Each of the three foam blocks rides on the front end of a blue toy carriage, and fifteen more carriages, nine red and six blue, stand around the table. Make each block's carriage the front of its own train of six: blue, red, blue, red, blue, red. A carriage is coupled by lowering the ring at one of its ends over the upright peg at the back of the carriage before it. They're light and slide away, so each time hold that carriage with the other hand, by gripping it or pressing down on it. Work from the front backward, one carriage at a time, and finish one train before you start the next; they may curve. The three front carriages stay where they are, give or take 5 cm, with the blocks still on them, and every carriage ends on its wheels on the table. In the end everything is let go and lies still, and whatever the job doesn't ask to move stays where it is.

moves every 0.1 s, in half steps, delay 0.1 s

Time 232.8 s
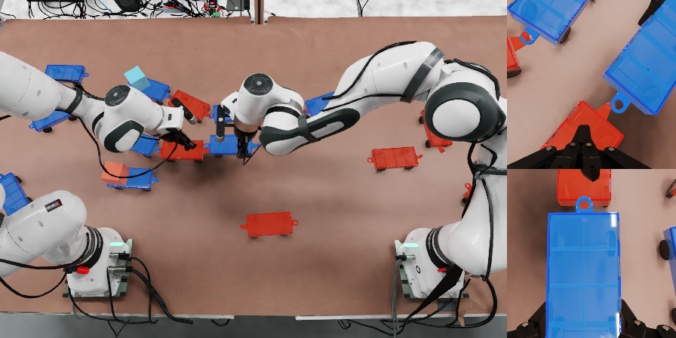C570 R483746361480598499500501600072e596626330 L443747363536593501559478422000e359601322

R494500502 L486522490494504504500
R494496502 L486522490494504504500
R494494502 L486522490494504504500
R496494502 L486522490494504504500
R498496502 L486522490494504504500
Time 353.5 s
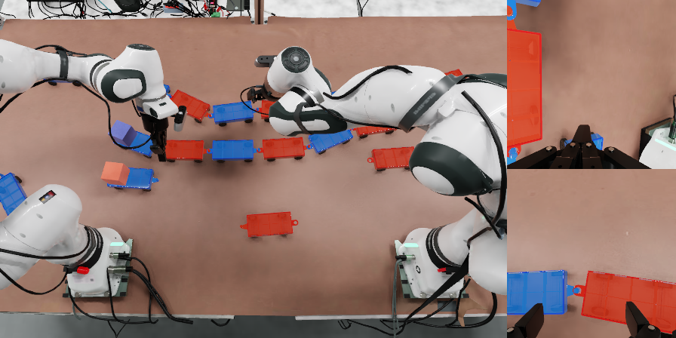C570 R506732399486594531599512507088e584612303 L417733343494582444501444417000e341608323

R474510488508524492500 L438490493502508508500
R474508484508524492500 L436492493502508508500
R476508480508526492500 L430492491500508508500
R476506476510530492500e453526451 L420494487500510508500
R478506484510524492500e457524457 L434496497504508508500
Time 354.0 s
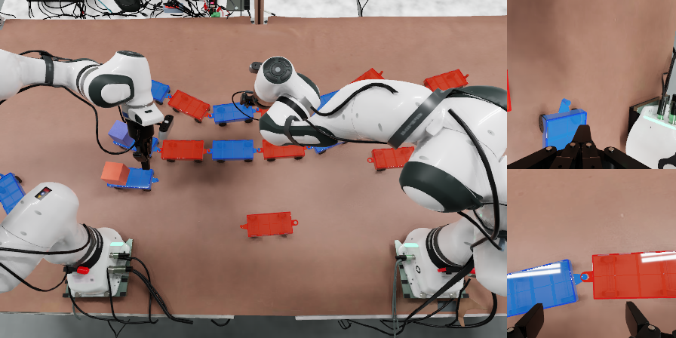C570 R502733393493595532599511490088e579614298 L406732336489579439499439421000e339605318

R473506466510530492500 L444514503506508508500
R471508450508540492500 L450530509508508508500
R477506462508532492500 L464528517508508508500
R475504454510534492500 L474534526510508506500
R479502448510538492500 L487542536512506504500
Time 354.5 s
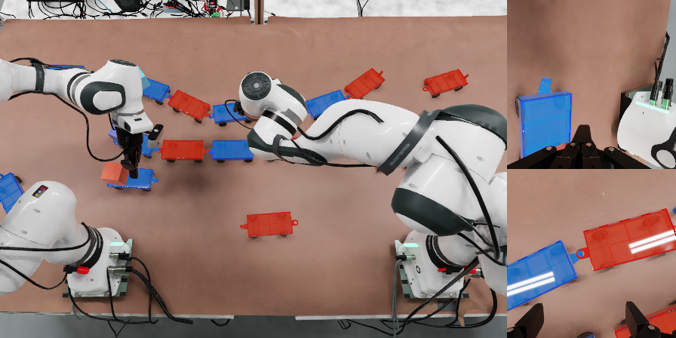C570 R498733381504595532594507468088e574615289 L396735330486575435500435424000e337604315

R485502460510532494500 L495538540514506502500
R485502450510532494500 L501530542514506502500
R489502442510536494500 L503522542514506502500
R491502448510534494500 L503518542516506500500
R491500440510534494500 L503516544516506500500
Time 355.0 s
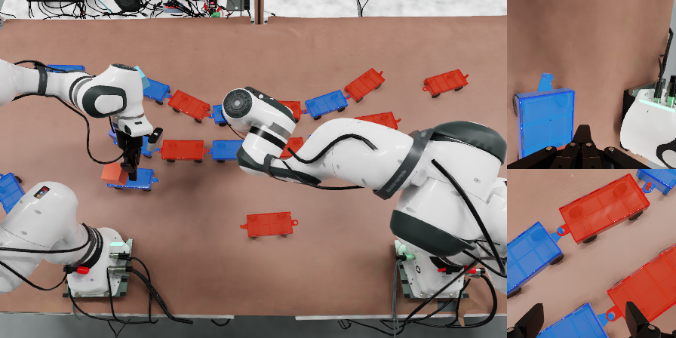C570 R496733367514595529584504447088e572616282 L395738329485575435500434424000e338605316

R493500436510536494500 L503514542514506500500
R493500438510536494500 L503514542514506500500
R495500432510536496500 L503514542514506500500
R497500430508536496500 L503514542514504500500
R499502428508536496500 L503514542514504500500
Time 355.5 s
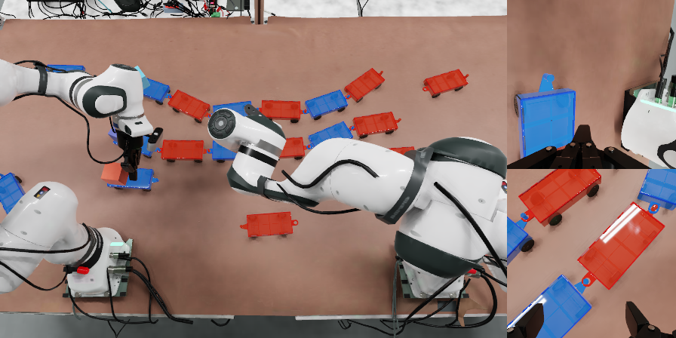C570 R496733353522594525572502430088e571616275 L395738330485575435499435424000e338605316

R501500426508536496500 L503514542514504500500
R503498424508536496500 L503514542514504500500
R503498422508536496500 L503514542514504500500
R501496448508526498500 L501510534512504502500
R503496446508526498500e504498476 L500506524508502502500
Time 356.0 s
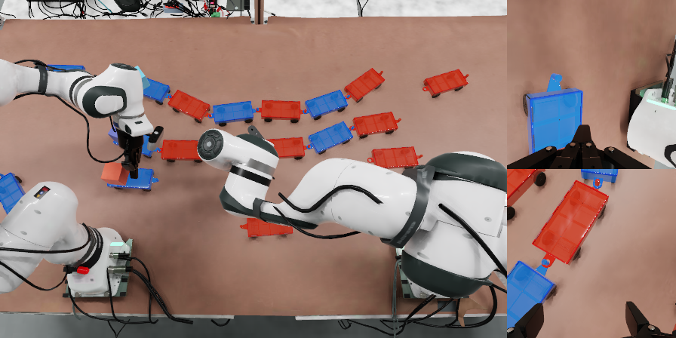C570 R497734334530594518553499415088e571615268 L396739333485578439498438422000e338605317

R507494442508528498500 L500502516
R509494426506532498500 L498502510
R505494436506526500500 L498502508
R507494428506526500500 L498502508
R511496424504528500500 L498500508
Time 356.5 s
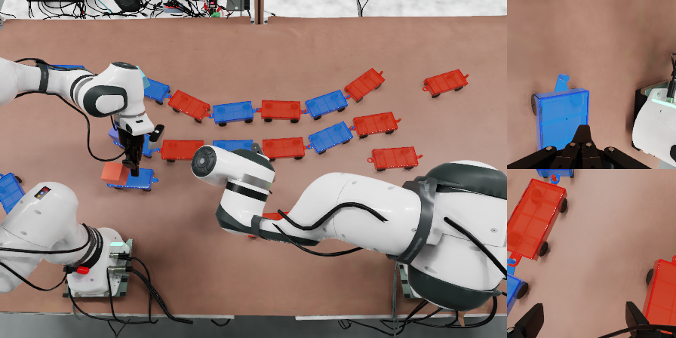C570 R498734322534593514538500408088e572615264 L396739334485578440498439421000e338605317

R517496414504532500500 L498500508
R517496432504526500500 L498500508
R519500430504528500500 L498500508
R521502424504530500500 L498500508
R523506422502530500500 L498500506
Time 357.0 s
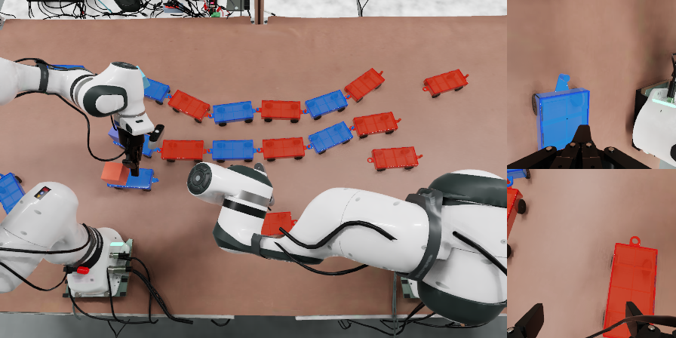C570 R499734308537593508523499403088e573614261 L396739334485578440498439421000e338605317

R521504432504526500500 L498500504
R519516450504520500500
R517524466504516502500e503504464
R516530478504512502500e499512462
R512530492508510502500
